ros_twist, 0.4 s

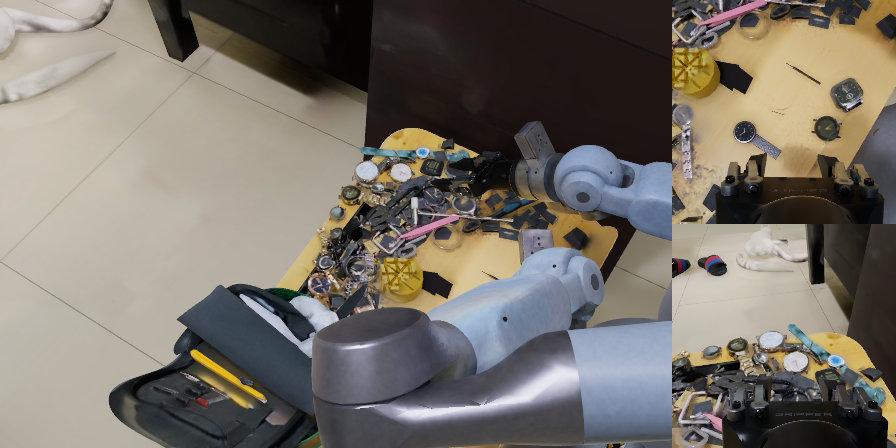R 483 -188 86, 78 -8 -62, -14 -99 -4, 51. L 257 25 93, 16 -25 -96, -84 -54 0, 56. Camera 181 600 1149, 31 -46 -83, -83 -56 0

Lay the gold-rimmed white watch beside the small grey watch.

right_twist: {linear: {x: 0.024, y: 0.011, z: -0.013}, angular: {x: 0.04, y: 0.04, z: -0.12}}
right_gripper: {position: 0.051}
left_twist: {linear: {x: 0.017, y: 0.055, z: 0.009}, angular: {x: 0.02, y: -0.01, z: 0.02}}
left_gripper: {position: 0.057}
